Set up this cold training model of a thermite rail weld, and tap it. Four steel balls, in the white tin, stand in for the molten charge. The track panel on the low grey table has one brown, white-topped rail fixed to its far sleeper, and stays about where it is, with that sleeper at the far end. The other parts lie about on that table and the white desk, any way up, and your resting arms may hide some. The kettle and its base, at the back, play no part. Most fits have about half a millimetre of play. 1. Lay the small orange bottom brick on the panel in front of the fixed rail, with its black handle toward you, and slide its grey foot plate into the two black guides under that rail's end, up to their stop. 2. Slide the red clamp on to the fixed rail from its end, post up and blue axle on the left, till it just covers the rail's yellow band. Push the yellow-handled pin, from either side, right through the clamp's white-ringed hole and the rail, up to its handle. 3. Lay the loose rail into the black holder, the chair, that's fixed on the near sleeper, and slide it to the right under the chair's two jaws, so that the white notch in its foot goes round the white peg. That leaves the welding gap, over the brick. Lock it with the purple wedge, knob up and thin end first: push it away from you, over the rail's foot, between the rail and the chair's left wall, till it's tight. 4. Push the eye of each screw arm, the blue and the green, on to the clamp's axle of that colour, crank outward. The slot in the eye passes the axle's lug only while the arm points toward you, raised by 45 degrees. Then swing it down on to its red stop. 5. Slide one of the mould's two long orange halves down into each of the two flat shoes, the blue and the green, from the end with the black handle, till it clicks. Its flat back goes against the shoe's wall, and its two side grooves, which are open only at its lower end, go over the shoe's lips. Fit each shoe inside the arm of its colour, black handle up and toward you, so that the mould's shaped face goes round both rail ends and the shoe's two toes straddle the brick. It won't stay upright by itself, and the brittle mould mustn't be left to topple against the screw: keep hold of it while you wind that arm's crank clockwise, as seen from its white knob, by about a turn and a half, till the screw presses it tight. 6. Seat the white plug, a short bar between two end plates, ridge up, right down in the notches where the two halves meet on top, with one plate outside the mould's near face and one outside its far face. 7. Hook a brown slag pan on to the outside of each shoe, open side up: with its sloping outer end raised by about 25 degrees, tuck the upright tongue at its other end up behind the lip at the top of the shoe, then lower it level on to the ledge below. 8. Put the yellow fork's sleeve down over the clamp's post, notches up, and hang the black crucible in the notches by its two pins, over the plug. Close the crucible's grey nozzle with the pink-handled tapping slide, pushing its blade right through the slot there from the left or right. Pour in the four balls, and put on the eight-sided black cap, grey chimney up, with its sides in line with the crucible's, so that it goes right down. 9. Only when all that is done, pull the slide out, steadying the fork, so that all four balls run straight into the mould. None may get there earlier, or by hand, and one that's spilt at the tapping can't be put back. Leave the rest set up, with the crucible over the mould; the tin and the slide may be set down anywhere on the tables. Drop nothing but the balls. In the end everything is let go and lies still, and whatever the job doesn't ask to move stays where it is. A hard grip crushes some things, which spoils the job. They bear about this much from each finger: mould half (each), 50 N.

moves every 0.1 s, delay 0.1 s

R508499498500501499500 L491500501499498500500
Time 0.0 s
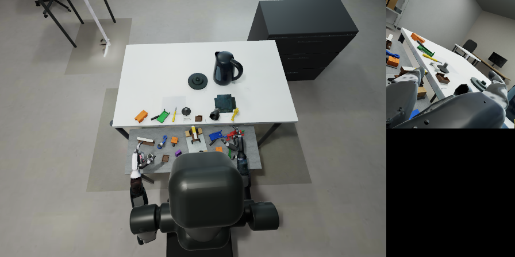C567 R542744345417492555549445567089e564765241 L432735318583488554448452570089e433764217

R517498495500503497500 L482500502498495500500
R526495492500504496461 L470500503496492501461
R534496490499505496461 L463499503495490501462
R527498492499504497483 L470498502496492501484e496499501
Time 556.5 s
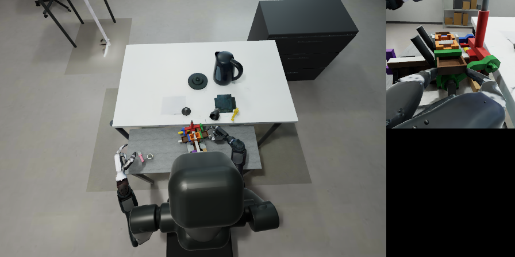C567 R516768355402518490490499599038e552759273 L407735319569497572434458562053e426761215

Re505500499
Re505500499
hold
hold
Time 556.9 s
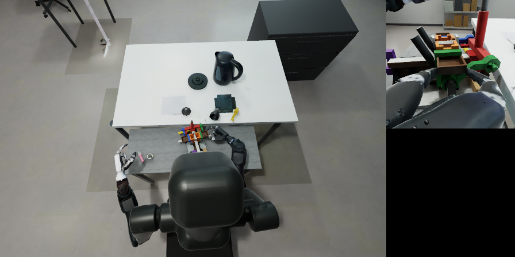C567 R516768355402518490489499599038e553759273 L407735319569497572434458562053e426761215

hold
R499500500500500500537
R500499499500500500537
R500500499500500500526
R503500500499501501507
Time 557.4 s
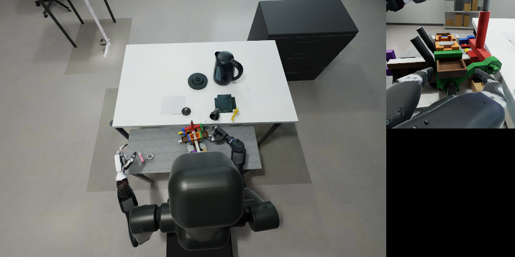C567 R515768355402518489488499599061e553759273 L407735319569497572434458562053e426761215

R504501500
R504501500
R506500500
R509500500
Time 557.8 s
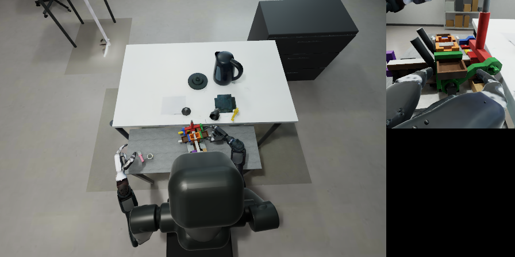C567 R514768355402517489489499599063e553759273 L407735319569497572434458562052e426761215

R513499501
R515499501e515500500
R513500501e514500500
R512502500
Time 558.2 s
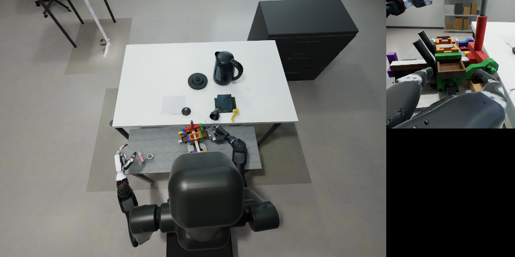C567 R517767355402516489489499599063e555759273 L407735319569497572434458562052e426761215

R511501501
R511500501
R512500501
R512500500
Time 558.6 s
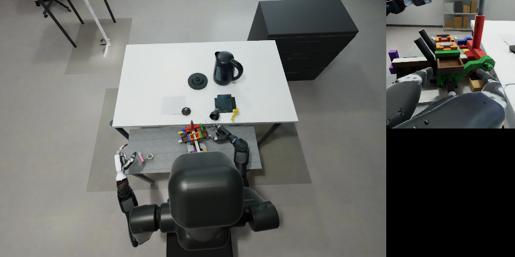C567 R520766356402517489489498599063e557759273 L407735319569497572434458562052e426761215

R510501500
R507501500
R504501500
R503501499
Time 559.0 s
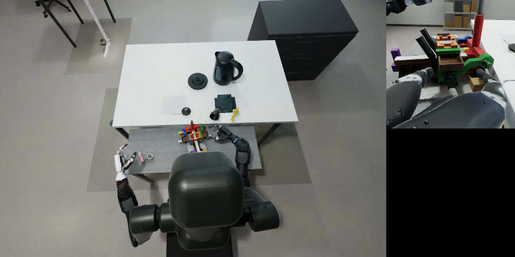C567 R522766356402517489489499599063e559759274 L407735319569497572434458562052e426761215

R503501499e507500499
R503501500e507500499
R504503500
R503501500
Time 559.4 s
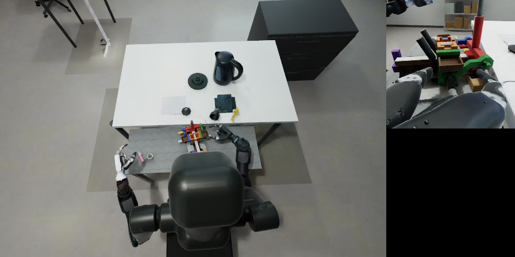C567 R522766356402516489489499599063e560759274 L407735319569497572434458562052e426761215

hold
hold
hold
hold
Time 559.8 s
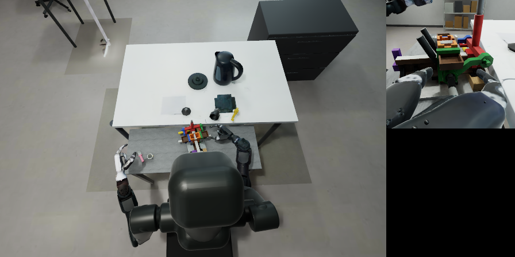C567 R523766356402517489489499599063e560759273 L407735319569497572434458562052e426761215

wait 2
R507497503503504494500
R514494506505508489500
R519490506507511487500
R520489506507512488500
R520489506507512489464
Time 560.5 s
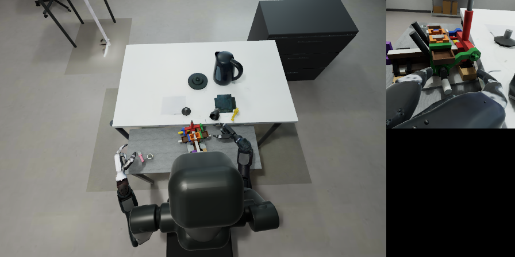C567 R528764359405530503500493600063e561760271 L407735319569497572434458562052e426761215

R519488506508512489464
R518488507508513489483
R517489507508513490500e484503494
R515491507508512491500e481502496
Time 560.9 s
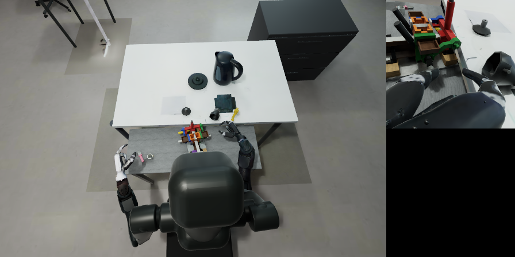C567 R535760362412542521514482597032e561761268 L407735319569497572434458562052e426761215

R513490508508512491500
R510491508507511489500
R509492507506510488500
R508492506506509487500
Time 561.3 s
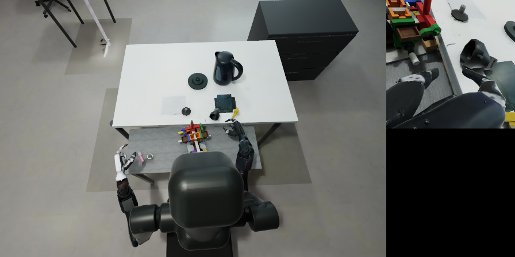C567 R543757367426553543528467590032e555761266 L407735319569497572434458562052e426761215

R508492505505509486500e484500499
R509492505505510486500e483499501
R507489506505509488500
R509488507505509487500
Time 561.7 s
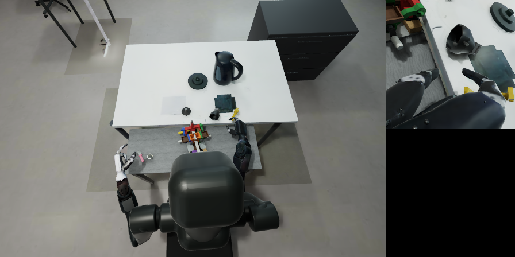C567 R549755369445563556533455583032e552761266 L407735319569497572434458562052e426761215

R512488509505510487500
R513489512506510487500
R514490514506510488500e487496509
R515493517506510488500e487495512
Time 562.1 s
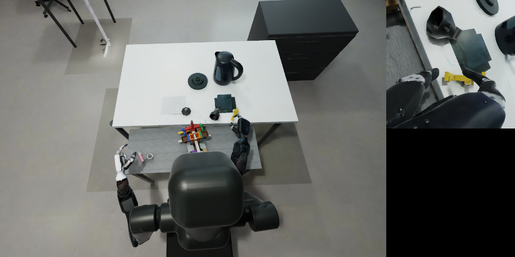C567 R554751372465565567535443574032e550761267 L407735319569497572434458562052e426761215

R514494521506510489500
R511499523505509490500
R509501523504507492500
R507503520503505494500
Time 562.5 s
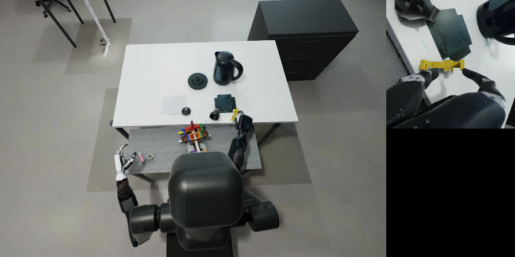C567 R561750380488563577534430563032e547759271 L407735319569497572434458562052e426761215

R505501515503504495500
R504501512502503496500
R503503511502502497500
R503503510502502497500e493495509
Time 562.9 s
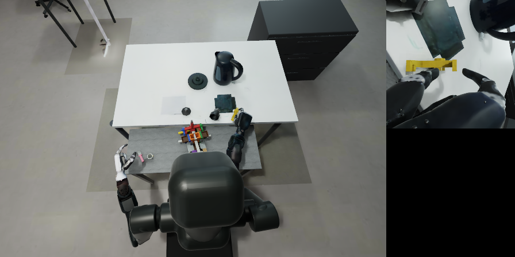C567 R563751386495560580534426558032e546757275 L407735319569497572434458562052e426761215

R502503508501502497500e492495508
R501502508501502499500
R496502509501501498500
R498501509
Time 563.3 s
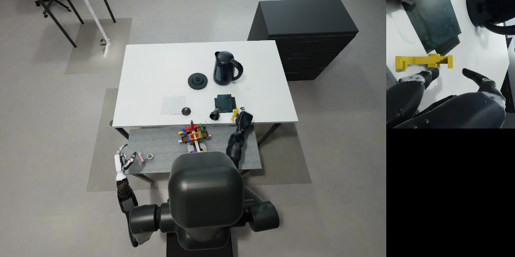C567 R566753388501558581533423555032e545756278 L407735319569497572434458562052e426761215

R498501506
R499499503
R498499501
R498499501
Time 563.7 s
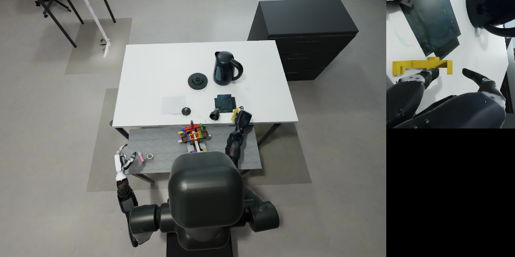C567 R565753390501558581532423555032e545755279 L407735319569497572434458562052e426761215

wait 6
R500503505501500500500
R500505510
R500507512
R501505512
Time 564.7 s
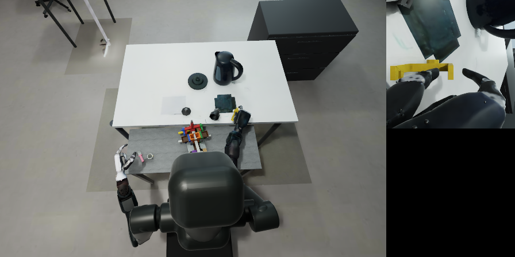C567 R564755392502558582532422554032e545754281 L407735319569497572434458562052e426761215

R502504510
R502504509
R502501505
R501499502
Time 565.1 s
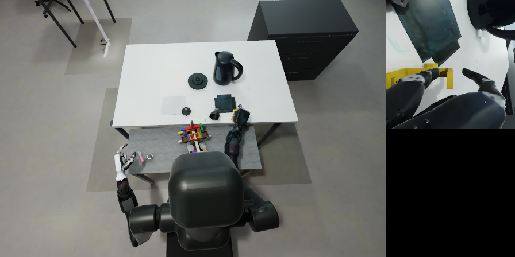C567 R564757395502558582531422555032e546753284 L407735319569497572434458562052e426761215

R501498501501500500469
R501499500501500500469
R501499500501500500493
hold
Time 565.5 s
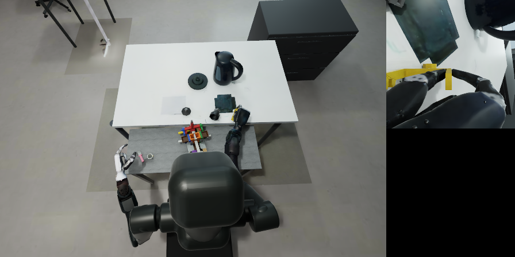C567 R564756396502557582531422554005e546752285 L407735319569497572434458562052e426761215

R500500500
Re495499501
R499500500e494499501
R498501500
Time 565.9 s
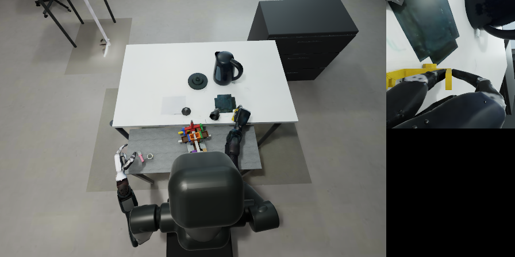C567 R566757396502557582532422553005e546752285 L407735319569497572434458562052e426761215

R494496501
R494493501499499500500
R496487500
R497482501
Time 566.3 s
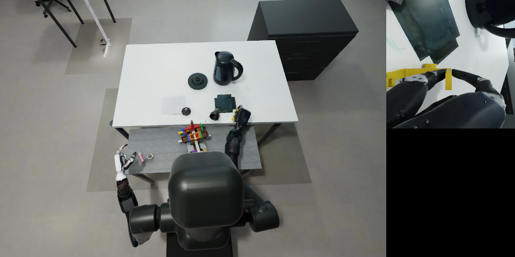C567 R565756396502558581532423554005e545752285 L407735319569497572434458562052e426761215

R498478501
R498477500
R498483500
R498491500
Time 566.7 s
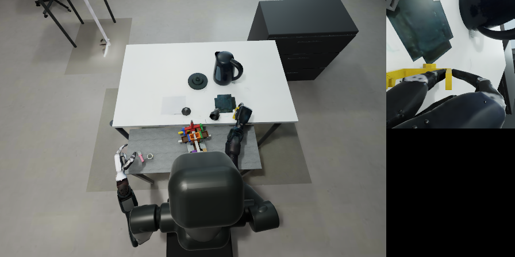C567 R565749396501558582532422554005e545752285 L407735319569497572434458562052e426761215

R497498500
R498499500
R498499500
hold
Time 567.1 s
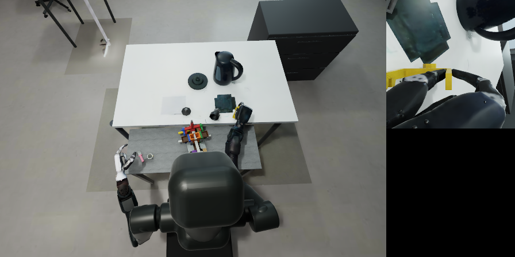C567 R565748396502557582532422554005e544752285 L407735319569497572434458562052e426761215

hold
hold
hold
hold
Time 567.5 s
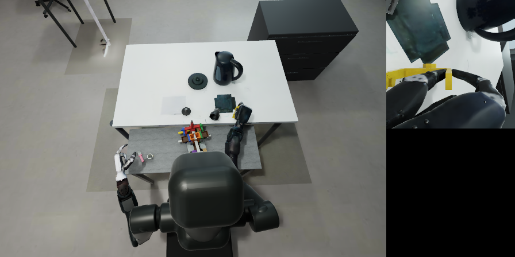C567 R564748396502557582532422554005e544752285 L407735319569497572434458562052e426761215

hold
R490497495500496494500
R480493490500492487500
R473492487500489485500
R473497484499489485500
R473498484499489485500
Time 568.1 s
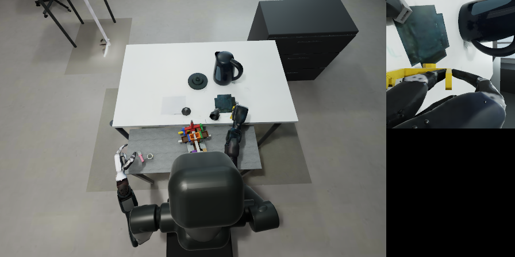C567 R556744393502556583513418555005e545754281 L407735319569497572434458562052e426761215

R472497484500488486500
R473496486500488486500
R474495487500489485500e519507489
R474495488501489484500e520505492
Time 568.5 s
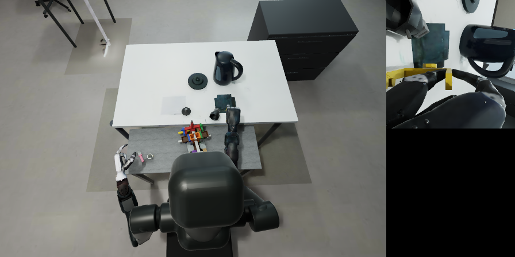C567 R543741387499555583488417555005e548757276 L407735319569497572434458562052e426761215

R476494489502489484500
R478495490501489484500
R478495490501490484500
R478495491502489484500
